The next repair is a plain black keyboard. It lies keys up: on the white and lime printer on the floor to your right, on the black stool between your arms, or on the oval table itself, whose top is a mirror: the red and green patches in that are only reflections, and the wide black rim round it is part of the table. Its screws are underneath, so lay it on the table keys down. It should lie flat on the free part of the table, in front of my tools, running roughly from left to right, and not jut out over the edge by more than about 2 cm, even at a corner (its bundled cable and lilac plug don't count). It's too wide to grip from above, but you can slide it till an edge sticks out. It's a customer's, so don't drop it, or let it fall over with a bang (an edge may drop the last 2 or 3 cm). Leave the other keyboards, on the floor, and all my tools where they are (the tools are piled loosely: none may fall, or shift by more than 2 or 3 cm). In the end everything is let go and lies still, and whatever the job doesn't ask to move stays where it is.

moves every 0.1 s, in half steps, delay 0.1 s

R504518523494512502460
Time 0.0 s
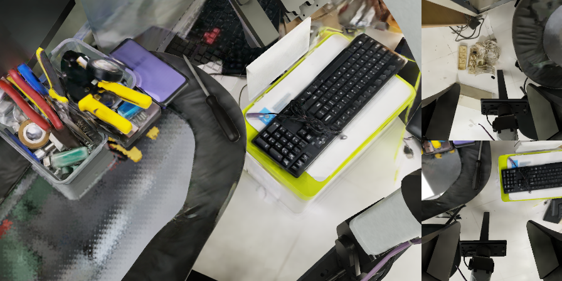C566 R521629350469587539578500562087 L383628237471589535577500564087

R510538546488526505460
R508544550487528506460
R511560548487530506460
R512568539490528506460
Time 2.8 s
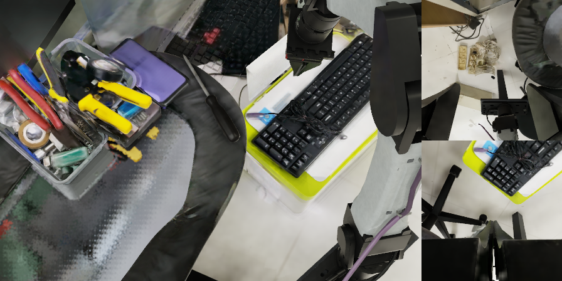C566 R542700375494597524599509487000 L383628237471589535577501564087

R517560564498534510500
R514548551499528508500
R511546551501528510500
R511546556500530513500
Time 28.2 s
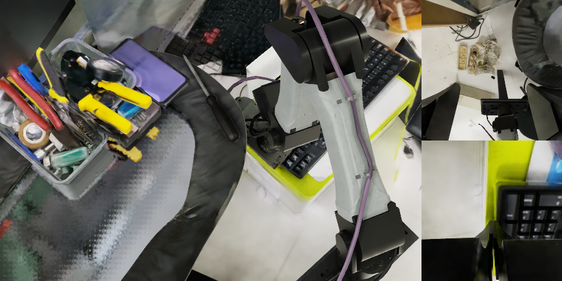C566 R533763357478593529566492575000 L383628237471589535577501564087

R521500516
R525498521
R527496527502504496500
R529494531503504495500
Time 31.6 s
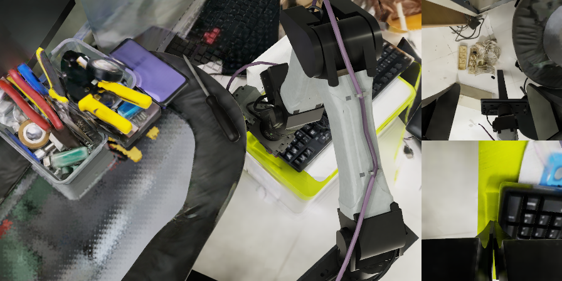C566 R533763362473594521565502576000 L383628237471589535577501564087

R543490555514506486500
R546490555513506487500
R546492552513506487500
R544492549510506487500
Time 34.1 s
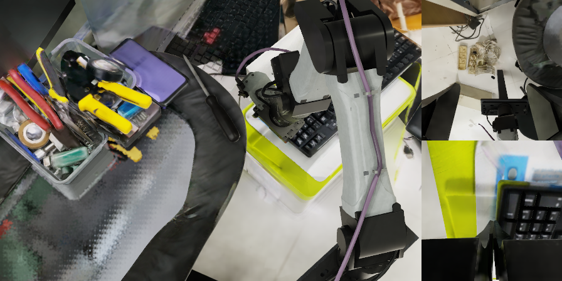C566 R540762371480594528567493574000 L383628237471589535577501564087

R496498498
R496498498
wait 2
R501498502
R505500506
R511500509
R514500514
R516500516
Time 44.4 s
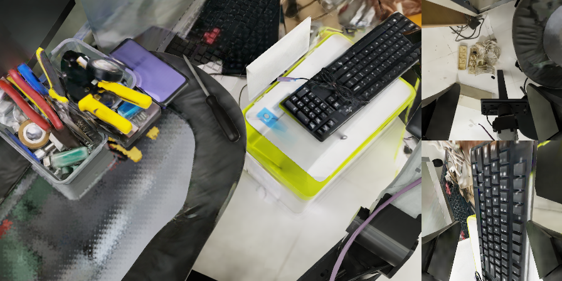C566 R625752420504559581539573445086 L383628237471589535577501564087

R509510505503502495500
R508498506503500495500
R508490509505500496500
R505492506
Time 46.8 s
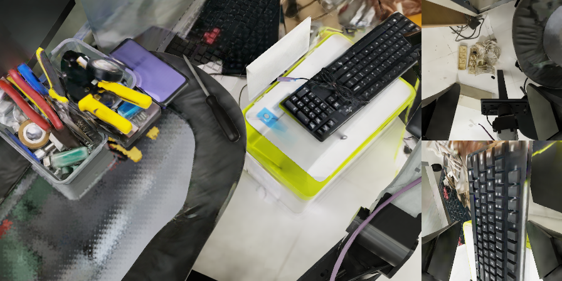C566 R626754421507557582541573446086 L383628237471589535577501564087

R499522498
R504516507
R504514515
R505512519
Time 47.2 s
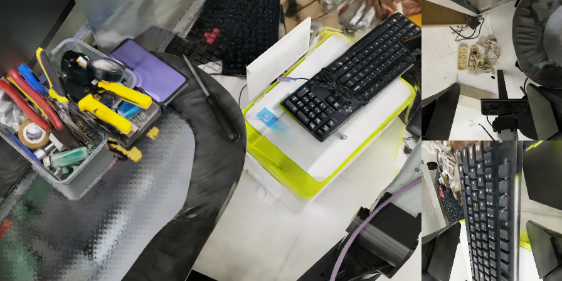C566 R625758420506559581540573444086 L383628237471589535577501564087

R503512519
R500512516
R499514514
R499516514
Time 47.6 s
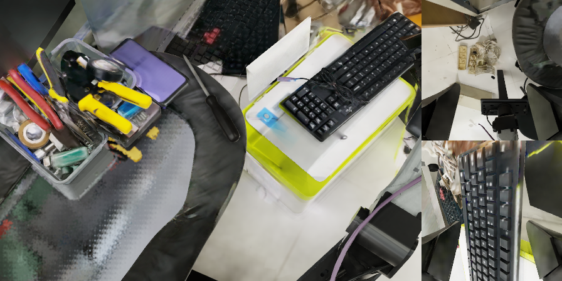C566 R626759422506557582541573446086 L383628237471589535577501564087

R497518515
R497518515
R497518515
R498516510
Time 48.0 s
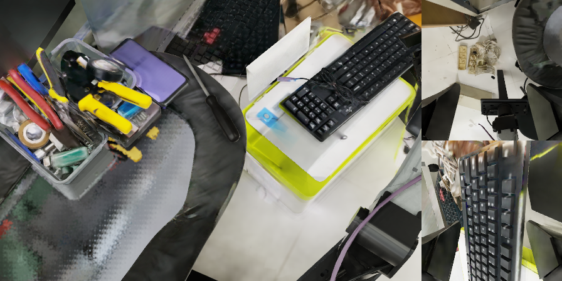C566 R626760425506556583542574447086 L383628237471589535577501564087

R498516510
R499518508
R502520514
R499522514
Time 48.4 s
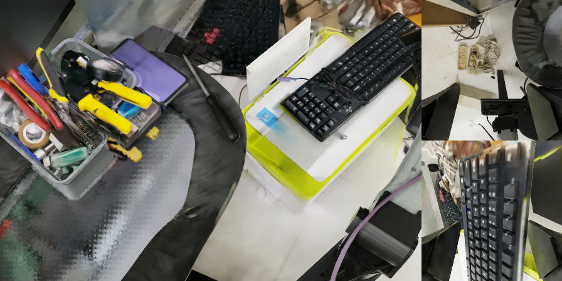C566 R626761426505556583543574447086 L383628237471589535577501564087

R499522514
R498518507495502504500
R499518508495504504500
R501518510495504504500
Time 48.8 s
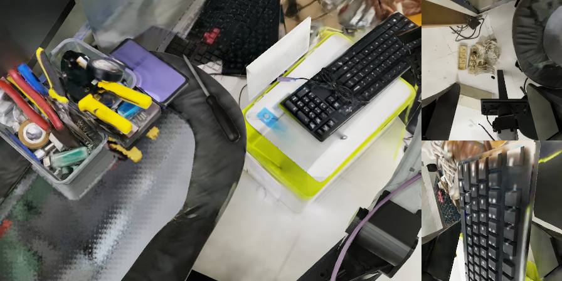C566 R626763429505556583543573448086 L383628237471589535577501564087

R502518514
R500520516
R499520514495504504500
R499518508495504504500
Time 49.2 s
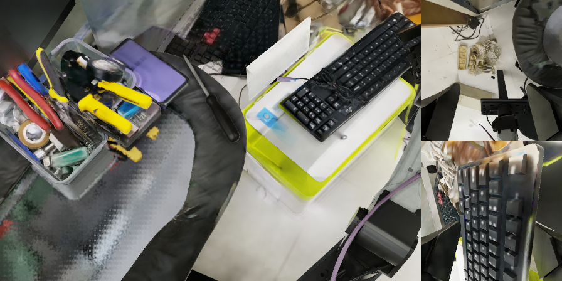C566 R626764431505556583543574448086 L383628237471589535577501564087

R498512504495504504500
R498506504495504504500
R497500505
R496496508
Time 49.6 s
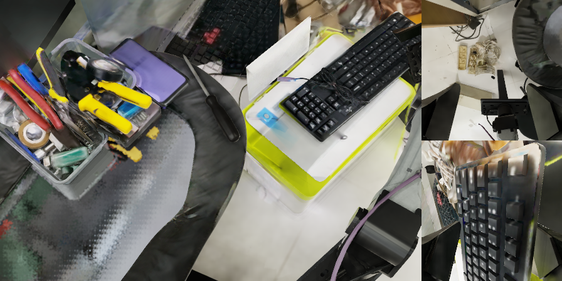C566 R626765432505556582543573447086 L383628237471589535577501564087

R496490508
R501484507
R502484506
R504478505
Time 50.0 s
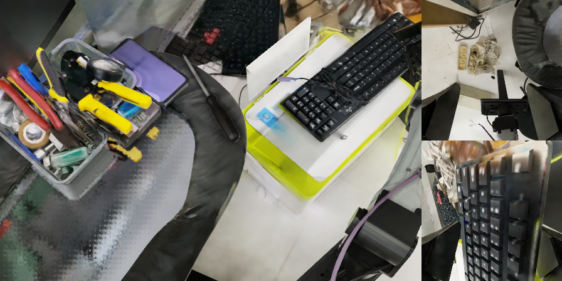C566 R625765432505557582543573447086 L383628237471589535577501564087

R504472505
R506462508
R510446515
R511440519
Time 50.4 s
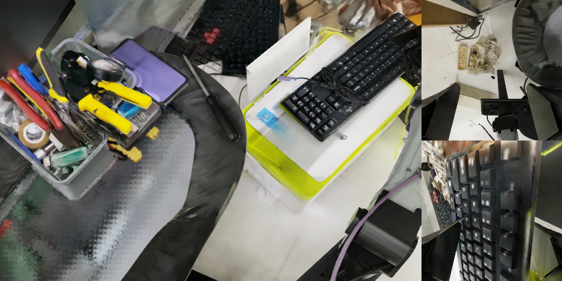C566 R623768430504559581541573445086 L383628237471589535577501564087

R511436522
R508432525
R508428525
R505428525
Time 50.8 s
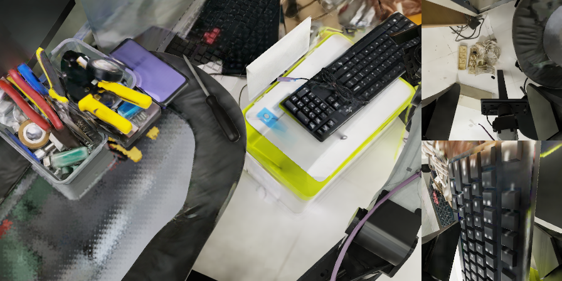C566 R624767430506559581542572444087 L383628237471589535577501564087

R505428525
R505434525
R508440525
R509444524
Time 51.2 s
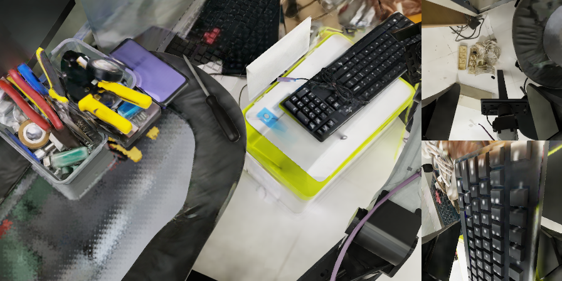C566 R624764430505559580541572444087 L383628237471589535577501564087

R508444525
R508442525
R509442524
R509446524506500498500
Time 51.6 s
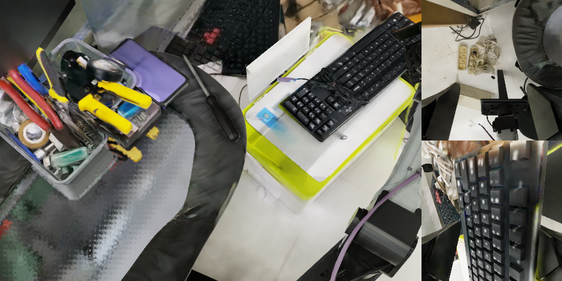C566 R623763430505560580541572443087 L383628237471589535577501564087

R509452524506500498500
R508460522507500496500
R508468519507500496500
R510476515507500496500
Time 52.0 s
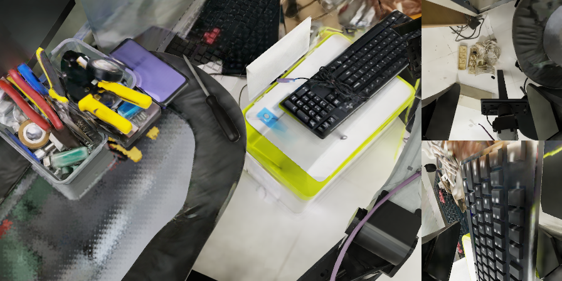C566 R623760431504561579540572443087 L383628237471589535577501564087

R509484511507500496500
R509490508505500496500
R509490508505500496500
R509490508505500496500
R509490508505500496500
R508490506505500496500
R508490506505500496500
R508490506
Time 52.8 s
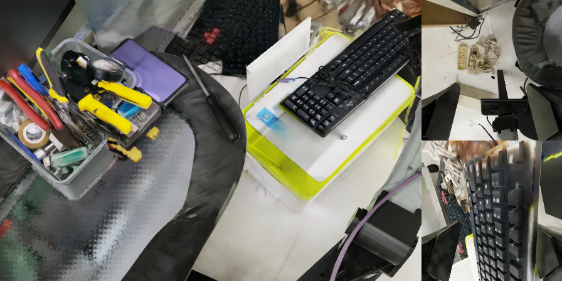C566 R623758432505560580540572444087 L383628237471589535577501564087

R507492505
R505494503
R503496503
R503496503
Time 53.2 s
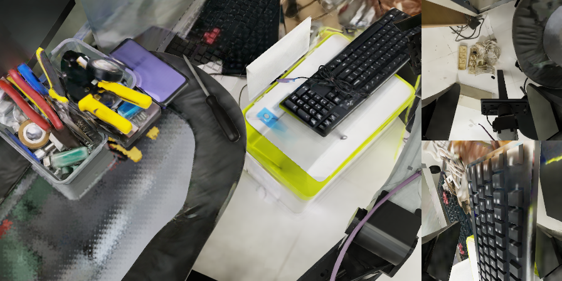C566 R624758433505559581541573445087 L383628237471589535577501564087

hold
hold
hold
hold
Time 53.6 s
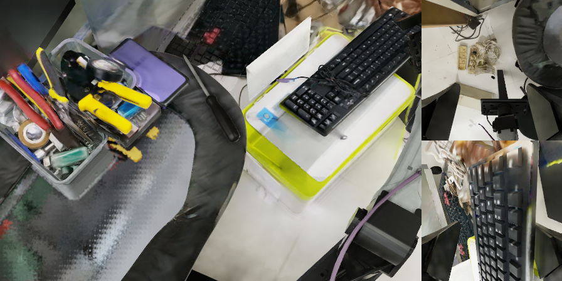C566 R624757433505558581541573445087 L383628237471589535577501564087

hold
R497488503500500500460
R494474508502498499460
R491464511502498499460
R485464510500498500460
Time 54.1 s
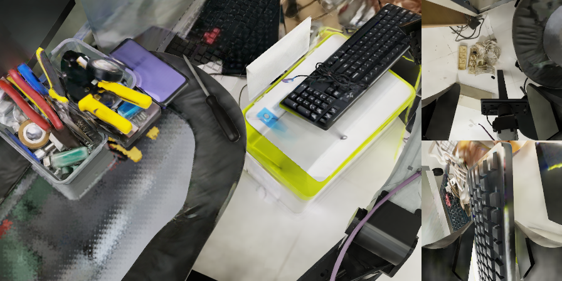C566 R625754435507557582542573446046 L383628237471589535577501564087

R480478504497496503460
R475496498495498504476
R483522483490502503484
R485534476487504506484
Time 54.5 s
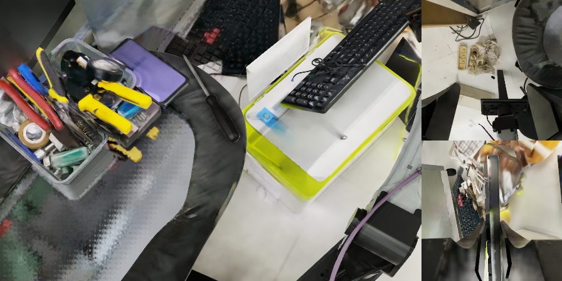C566 R624744440505552585546574452018 L383628237471589535577501564087

R487528475485504504484
R485522473483504501490
R486516470475508495490
R486510470467510489490
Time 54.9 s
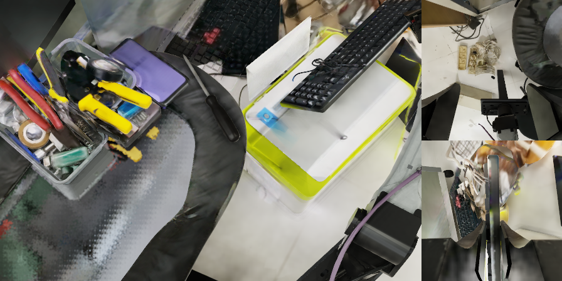C566 R625744439508554584546573449018 L383628237471589535577501564087

R484508472462512482490
R484508469458514481490
R486512468456516479490
R489516468455516480490
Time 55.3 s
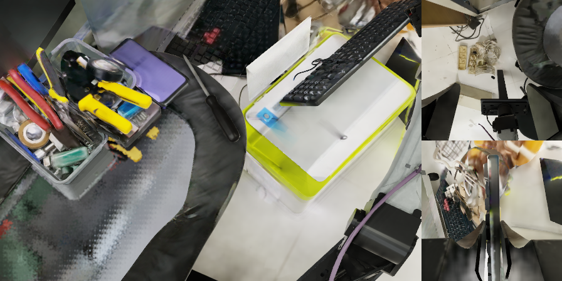C566 R624741438517562577552560439017 L383628237471589535577501564087

R487520472456516482490
R484522477457514483490
R485524479465510490490
R487528475473508496490
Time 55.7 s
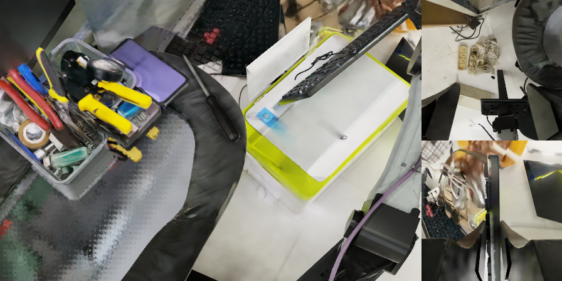C566 R623738439528569566555545430017 L383628237471589535577501564087

R493534470480508501490
R496538467483508504490
R494536468484506506490
R494536471484506506490
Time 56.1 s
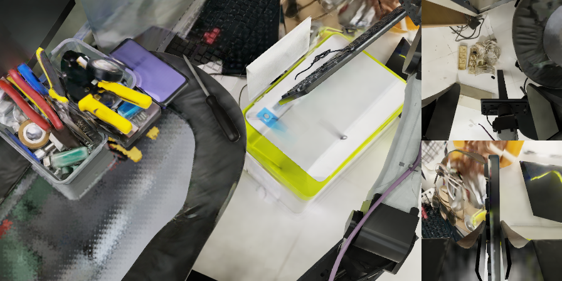C566 R622738439531571563556540427017 L383628237471589535577501564087

R491534474487504506490
R491532476487504506490
R489532478490502506490
R490530479490502506490
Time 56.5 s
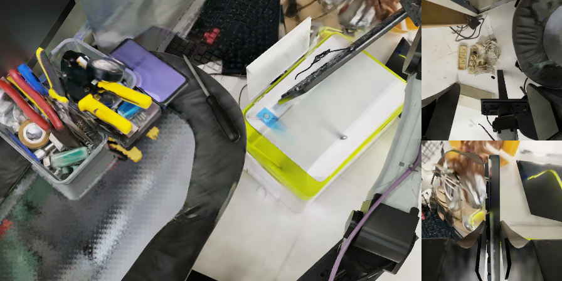C566 R623738438532572562555539426017 L383628237471589535577501564087

R489530481491500505490
R490530482491500505490
R490528482493498504490
R490528482493498504490
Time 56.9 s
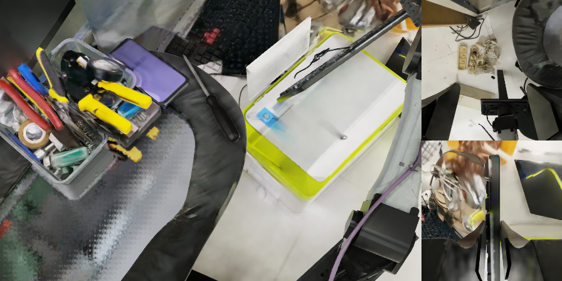C566 R623738438533573561553539425017 L383628237471589535577501564087

R492526484493498504490
R490526485493498504490
R491524486493498504490
R491524486493498504490
R491524486494498502490
R491522486494498502490
R491522486494498502490
R491522486494498502490
R493522488494498502490
R493522488494498502490
R490522506491498502516
R486520524490500503516
R481522524487498503514
R480500530496498498500
R474464535505498496500
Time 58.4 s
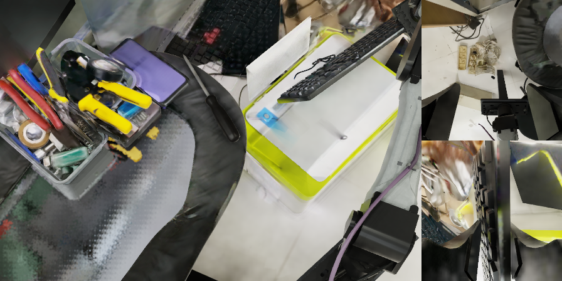C566 R621747434529582550552531420032 L383628237471589535577501564087

R463458534507496496500
R450456524504494499500
R428456511500492503500
R411456499496490508500
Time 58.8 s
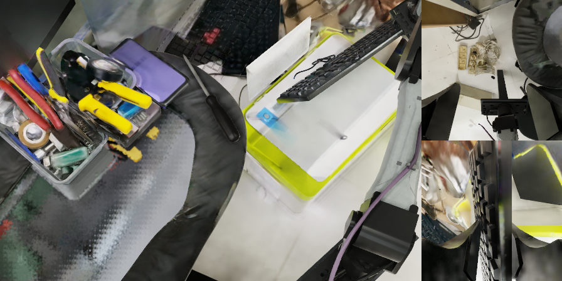C566 R619748433528583548552529419033 L383628237471589535577501564087

R403456493496486514500
R403456493499486517500
R415452498502488514500
R427450506505490512500
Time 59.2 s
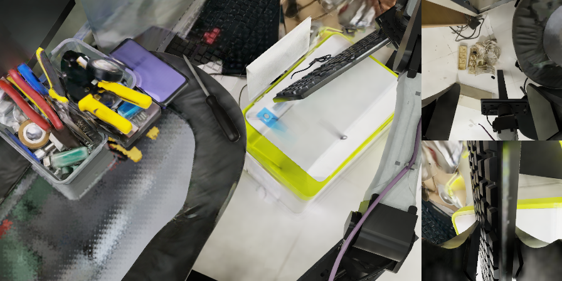C566 R609749426522588542552526419034 L383628237471589535577501564087

R438448513506488508500
R447448518509490505500
R454446523511490504500
R461446528511490501500
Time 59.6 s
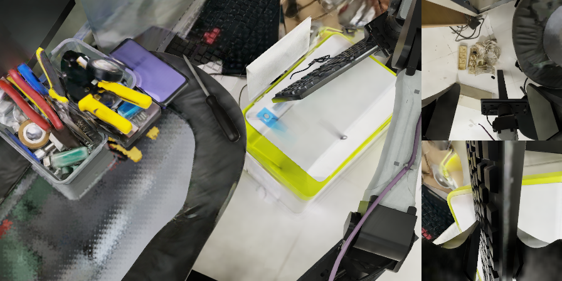C566 R601749421515591538551526418034 L383628237471589535577501564087

R467446533513490500500
R470444533513490500500
R469444531513490500500
R466444531513490500500
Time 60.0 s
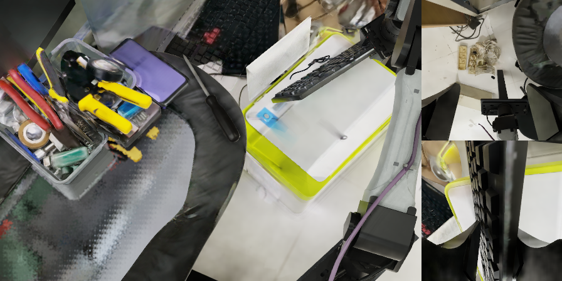C566 R598750419513592537551526418034 L383628237471589535577501564087

R467444533513490500500
R473444536513492500500
R477444541514492498500
R481444542515492496500
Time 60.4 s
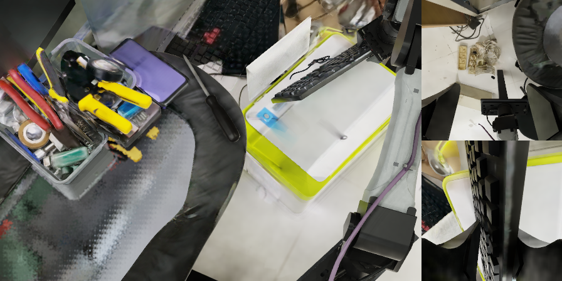C566 R596750417512592536551526418034 L383628237471589535577501564087

R481444542515492496500
R481444542515492496500
R483444543515492496500
R490444545516494497500
R506446547519496495500
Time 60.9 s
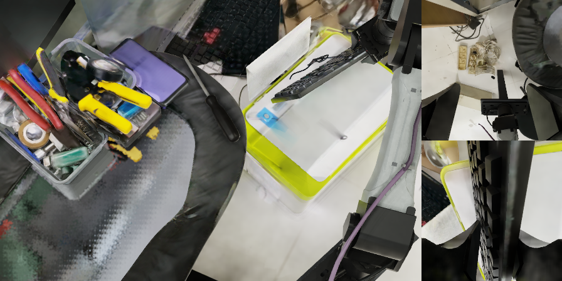C566 R593750416510593534553524418034 L383628237471589535577501564087

R523452546519500495500
R531464537516502494500
R530476530513504494500
R526484528510502494500
